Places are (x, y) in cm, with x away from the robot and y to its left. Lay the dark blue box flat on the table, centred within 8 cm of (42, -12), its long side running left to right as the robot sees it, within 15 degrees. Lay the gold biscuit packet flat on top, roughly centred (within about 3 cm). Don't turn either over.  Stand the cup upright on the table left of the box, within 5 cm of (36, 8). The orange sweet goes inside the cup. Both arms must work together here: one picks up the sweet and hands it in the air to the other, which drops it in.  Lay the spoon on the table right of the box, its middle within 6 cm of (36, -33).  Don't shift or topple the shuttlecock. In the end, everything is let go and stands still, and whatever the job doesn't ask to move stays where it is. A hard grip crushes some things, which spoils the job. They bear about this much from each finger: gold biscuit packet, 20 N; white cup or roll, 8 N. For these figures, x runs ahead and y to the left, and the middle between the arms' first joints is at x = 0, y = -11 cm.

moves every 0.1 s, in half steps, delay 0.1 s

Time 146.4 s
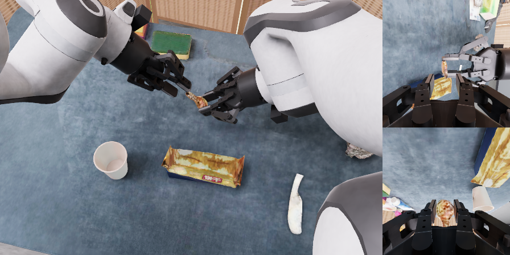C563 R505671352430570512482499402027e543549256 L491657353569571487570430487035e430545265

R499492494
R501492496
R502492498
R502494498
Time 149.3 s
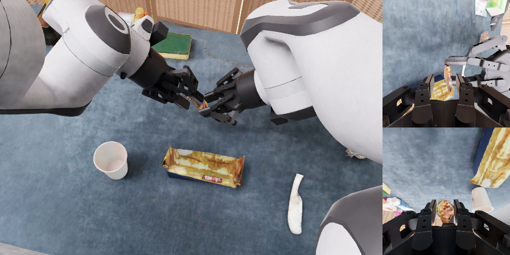C563 R505670351431571513482500402027e542549254 L498666350567572486572431488035e434547269

L520506508503500493500
L514502510503500493500
L510498512505500493500
L510496512505500493500
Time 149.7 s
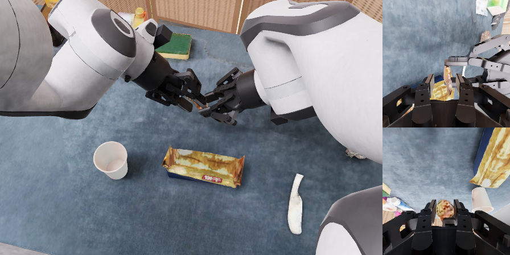C563 R505670351431571513482500402027e542549254 L499667350567573486572431488035e435547270

L510496512505500493500
L510496512503500493500
L510496512503500493500
L510496512503500493500
L510496512503500493500
L510496512503500493500
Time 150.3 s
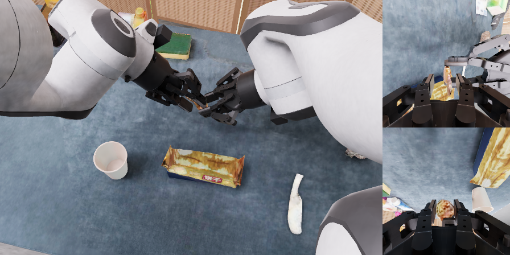C563 R505670351431571513482500402027e542549254 L500667350568572486571431488035e435547270

L508498511503500495500
L506498509
L505498505
L503498504
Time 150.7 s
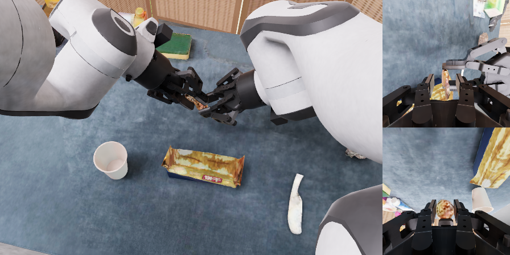C563 R505670351431571513482500402027e542549254 L500667351569571487570430487035e435547271

hold
hold
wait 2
L500500500500500498464
L500500498500500498464
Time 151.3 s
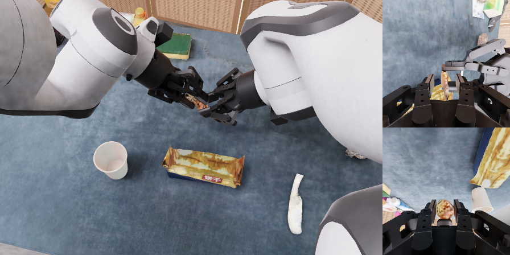C563 R505670351431571513482500402027e542549254 L501667352569571487570430487034e435547271

L500500498500500500468
L500500498500500500478
L500498498500500500488
L500496498500500500489
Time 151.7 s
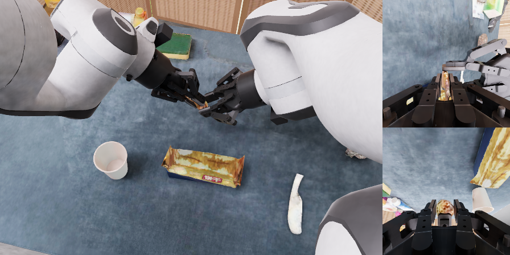C563 R505670351431571513482500402027e542549254 L501667352569571488570430487011e436548271

L500496498500500500489
L500496498500500500489
L500496498
L500496498
L500496498
L500496498
L500496498
L500498498
L500496498
L500498498
L500498498
L500498498
L500496498
L500498498
L500498498
L500498498
L500498498
L499498496
L499498496
R500500500500500500523 L499498496
R500498500500500500523 L499498496
R500498500500500500523 L499498496
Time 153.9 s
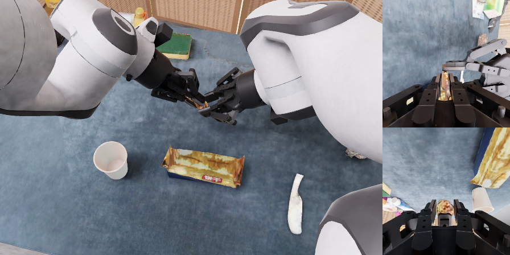C563 R505670351431571513482500402035e542549254 L501667352569571487570430487011e436548271

R502496500500500500515 L498498498
R504494499500500500506 L496498499
R504494499 L494498501
R512490498 L482488501
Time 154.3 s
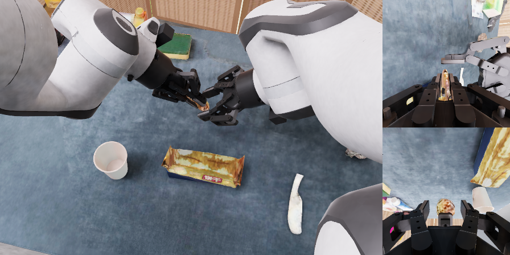C563 R504670352431571513482500402050e542549254 L501667352569571487570430487011e435547271

R517484495 L470478502
R529474492 L443478489500500512490
R541466488 L417482471503500524490
R538466487 L427490467500500522490
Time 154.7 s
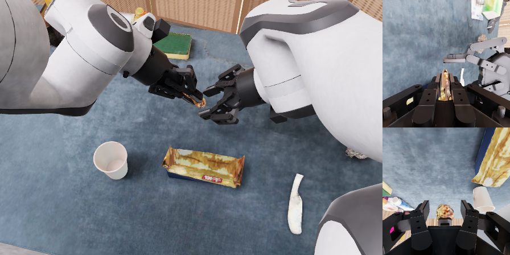C563 R505669352431571513481500402050e542549254 L498665353568573488571431485011e434547269

R549460478499498496510 L422498456501498528490
R556454471497498493510 L417510447502498534490
R551456470497496493508 L426514451504498532490
R560454462495498487500 L422514446505498536490
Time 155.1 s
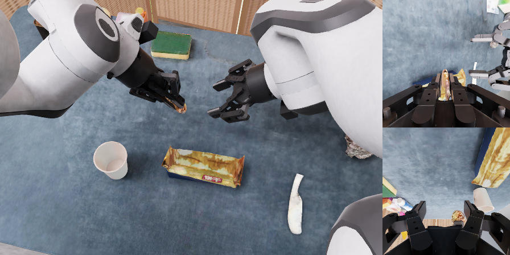C563 R511666353433573513481500402060e544547251 L487665347556582489581443484011e430543262

R567456455497498482500 L418516442506496540490
R560462454497498482500 L429512448504496534490
R564462449496498480500 L429512446506496533490
R569464446496498478500 L424514443507498537490
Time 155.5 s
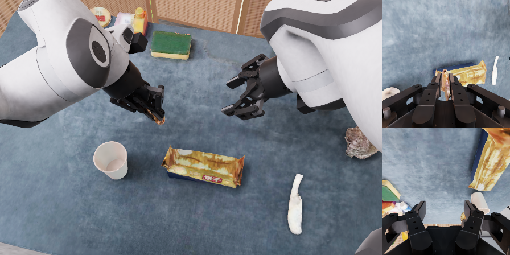C563 R519661351439578512481500402060e545545246 L476667342541591492589458483011e426541255

R562470452496498480500 L431512450506498533490
R564470451496500478500 L427512447507498535490
R562470452496500478500 L423514449509496535490
R556474455496500480500 L428514455508496533490
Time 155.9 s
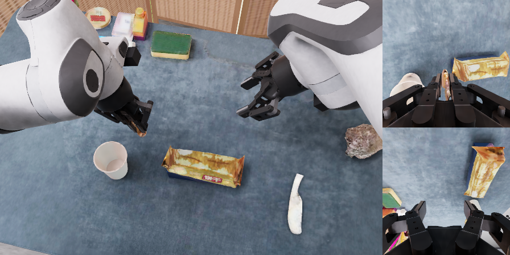C563 R526658347447584510482500402060e546543241 L466669335524597494595475481011e423540248

R551476458497500484500 L435514457508496529490
R543480459497500486500 L442512464507496525490
R540484462498500488500 L450512471506496521490
R534486463498500490500 L457510476505498517490
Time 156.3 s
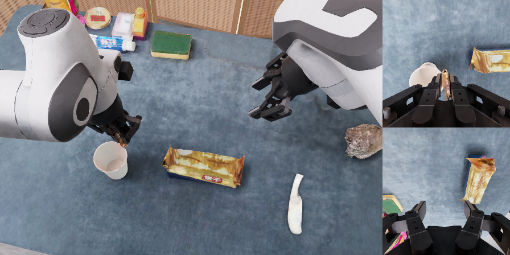C563 R531656346452587509481500402060e546542237 L459671331513599496597487481011e422540243

R532488465498500490500 L464508480505498515490
R526490467499498492500 L473506485504498511490
R527490468499498494500 L475506488504498511490
R527490468499500494500 L475506488504498511490
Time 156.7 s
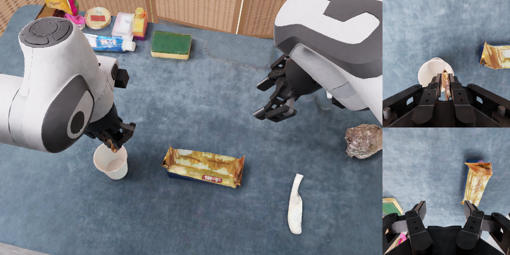C563 R533655345455589509481500402060e546542236 L455672328507600497598493481011e422540240

R529490468499500492500 L475508488504498511490
R528488466499500492500 L473508487506496511490
R526488467499500492500 L475508488506496509490
R523490469 L480506490503498507490
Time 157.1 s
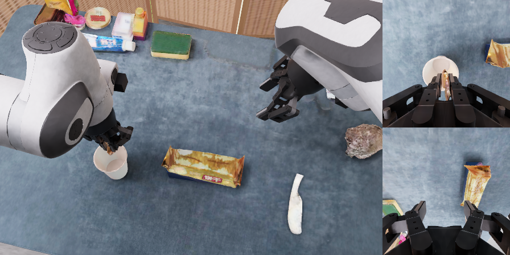C563 R534654344457590508481500402060e546542235 L453673327502600498598498481011e422540240

R521490470 L486502492503498506490
R519492470 L489502496
R519494472 L489500496
R519494472 L489502496
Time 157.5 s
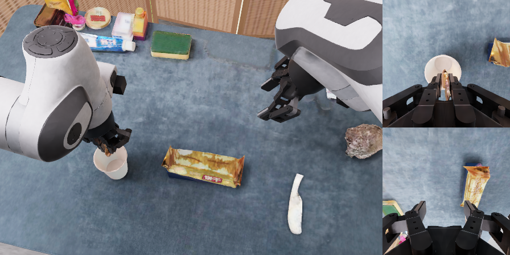C563 R534654344457590508481500402060e546542234 L452673327501600499598499481011e422540239

R519494472 L489502496
R519494472 L489502496
R519494472 L489502496
R516492475 L491502496
R509492482 L493500497
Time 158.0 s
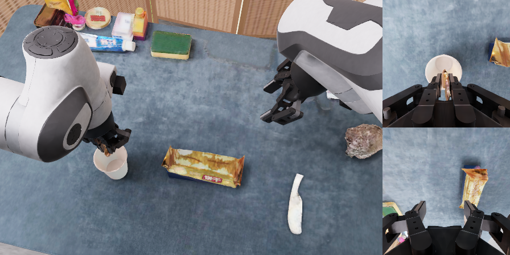C563 R536654342458591508481500402060e546541233 L452673326500600499598499481011e422540239

R502494489 L495500497
R499498494
R499500496
hold
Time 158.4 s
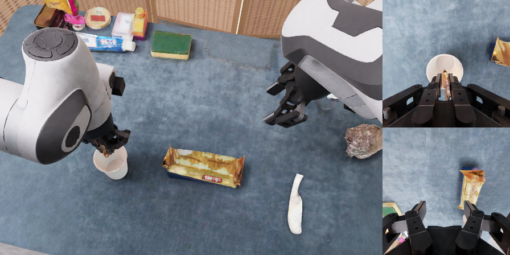C563 R537653341459591509481501402060e546541231 L451673326500600499598500481011e422540238

hold
hold
hold
hold
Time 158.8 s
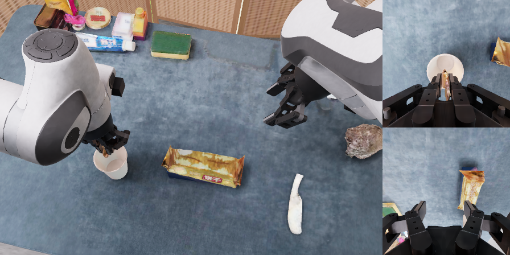C563 R537653341459591508481501402060e546541231 L451674326500600500598500482011e421540238

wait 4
L500512502
L500522502
L500534502
L501546504
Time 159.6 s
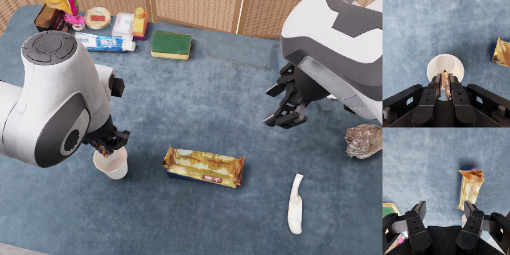C563 R537653340459591508481500402060e546541231 L451674326500600501598500482011e422540239

L501552506
L501556506
L503556507
L503554507
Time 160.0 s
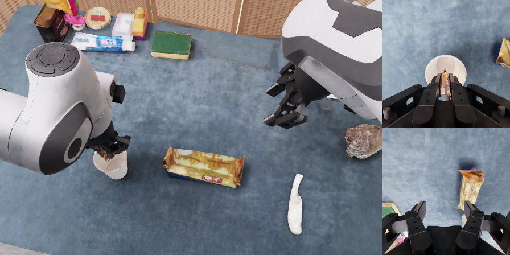C563 R537653340459591508481500402060e546541231 L451680326500600501598500482011e423540243

L503540507498500500514
L503526507498500500513
L503516506498500500513
L503508506
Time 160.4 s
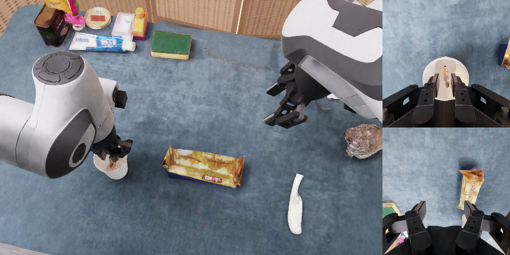C563 R537653340459591508481500402060e546541231 L451684326500600501598500482024e425540248

L503506506
L503506506
L503490506
L503474506
L503440504
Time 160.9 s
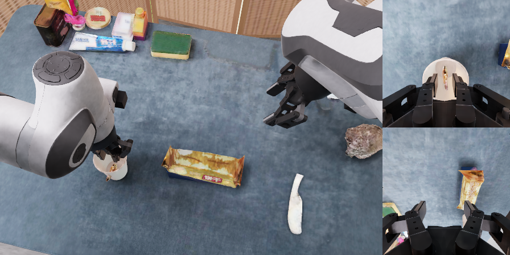C563 R537653340459591508481500402060e546541231 L451684326500600501598500482024e424540247

L502408500
L502386498
L501374496
L501390494498500500536
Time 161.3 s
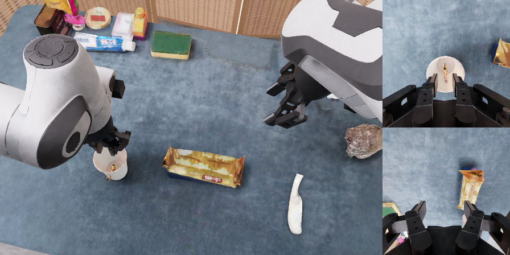C563 R537653340459591508481500402060e546541231 L451671326500600501598500482024e421540236

L501410494498500500536
L501444494496500501532
L501472496494500501523
L504490497494500501514
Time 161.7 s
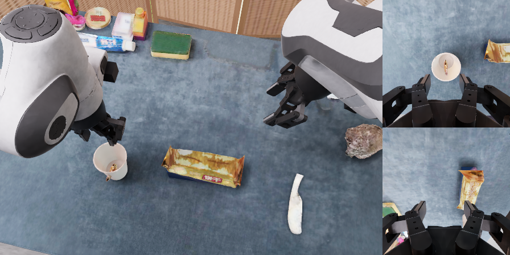C563 R537653340459591508481500402060e546541231 L450660326500600503598501482056e418541226

L504496499494500501500
L504498499494500501500
L504498499494500499500
L504498499494500499500
L504498499494500499500
L504498499494500499500
L506498499494500499500
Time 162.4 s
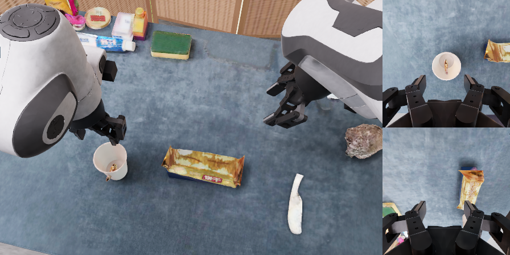C563 R537653340459591508481500402060e546541231 L450660326500600503598501482060e418541225

L506496501494500499500
L507496503
L507498503
L507500503
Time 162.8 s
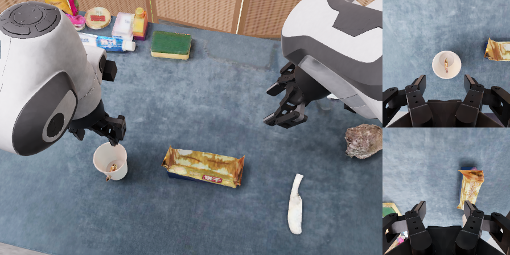C563 R537653340459591508481500402060e546541231 L450660325499600501598501482060e418541225

L507500503
L507500503
L507502503
L506502501
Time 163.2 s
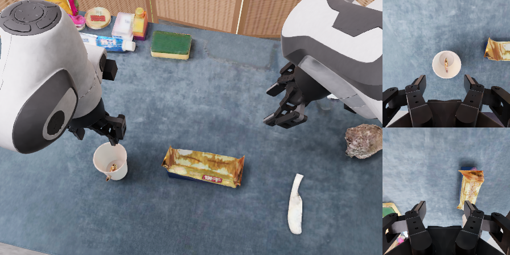C563 R537653340459591508481500402060e546541231 L450659326499600501598501482060e418541225

L506502501
L506502501
L506502501
L506502501
L504502501
L504502501
hold
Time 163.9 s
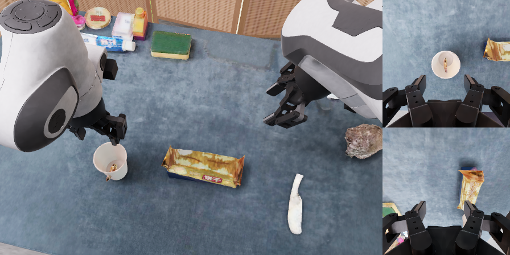C563 R537653340459591508481500402060e546541231 L451660326500600500599500483060e418541226

hold
hold
hold
hold
hold
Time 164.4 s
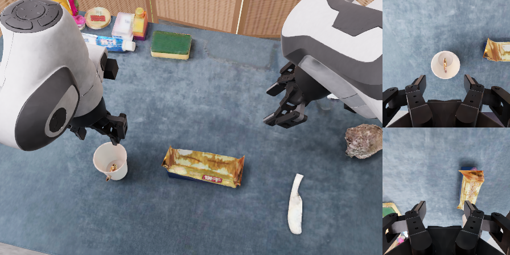C563 R537653340459591508481500402060e546541231 L451660326500600500598500483060e418541226

hold
hold
hold
hold
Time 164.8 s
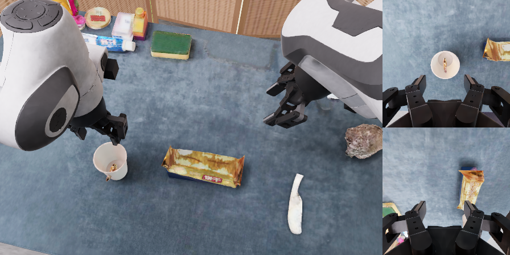C563 R537653340459591508481500402060e546541231 L451660326500600500598500482060e418541226

done
